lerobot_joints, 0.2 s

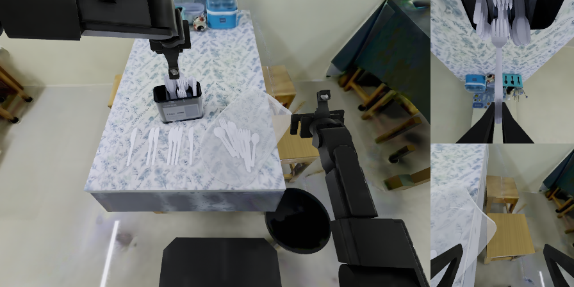R joints -7 10 0 -86 0 1 35, 615 -283 155, 85 -10 -52, -1 -98 17, 99. L joints 88 -20 -112 74 -51 -53 9, 751 149 309, 66 7 -75, -12 99 -1, 8. Torso joints 0. Base. Camera 218 25 652, 50 0 -86, 1 -100 0
{"right_j1.pos": -6.8, "right_j2.pos": 9.7, "right_j3.pos": -0.4, "right_j4.pos": -86.2, "right_j5.pos": 0.3, "right_j6.pos": 1.0, "right_j7.pos": 34.8, "right_grip.pos": 99, "left_j1.pos": 88.4, "left_j2.pos": -20.2, "left_j3.pos": -112.3, "left_j4.pos": 74.2, "left_j5.pos": -50.8, "left_j6.pos": -53.0, "left_j7.pos": 8.7, "left_grip.pos": 8, "t1.pos": 0.0, "forward.pos": 0.0, "left.pos": 0.0, "turn_left.pos": 0.0}

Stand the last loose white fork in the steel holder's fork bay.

{"right_j1.pos": -6.8, "right_j2.pos": 9.7, "right_j3.pos": -0.4, "right_j4.pos": -86.2, "right_j5.pos": 0.3, "right_j6.pos": 1.0, "right_j7.pos": 34.8, "right_grip.pos": 99, "left_j1.pos": 87.2, "left_j2.pos": -20.2, "left_j3.pos": -112.3, "left_j4.pos": 73.5, "left_j5.pos": -51.0, "left_j6.pos": -52.5, "left_j7.pos": 8.3, "left_grip.pos": 0, "t1.pos": 0.0, "forward.pos": 0.0, "left.pos": 0.0, "turn_left.pos": 0.0}
